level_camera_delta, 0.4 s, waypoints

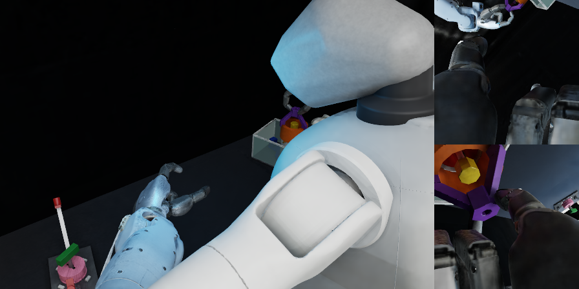R 249 602 1115, -24 94 -24, 59 -5 -81, 26, tips -53 -76 197, -50 -109 198, -27 -76 98, -7 -80 92, 11 -87 83. L -59 565 696, 62 40 68, -72 -4 69, 75, tips -59 54 199, -60 143 200, -22 76 100, -3 78 94, 16 85 83. Camera 797, 0 55 84, 100 0 0

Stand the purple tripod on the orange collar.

R500505500500500500485t500500500i500500500m500500500l500500500 L500500500500500500502t500501500i500500500m500500500r500500500l500500500
